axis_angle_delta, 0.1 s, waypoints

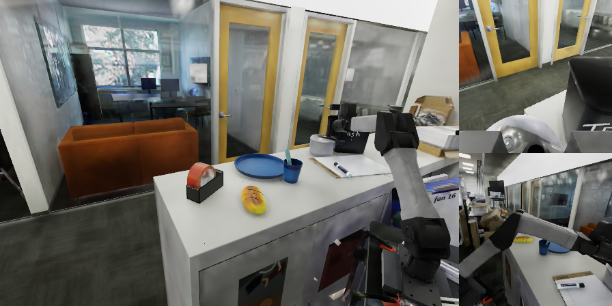R 343 -596 110, 48 -83 -28, -86 -50 0, 19. Camera 197 624 434, 49 -79 -37, -85 -53 2

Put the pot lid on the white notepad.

position: -0.1 0.2 3.4; rotation: -0.87 -0.50 0.00 3.0; gripper: 0.0
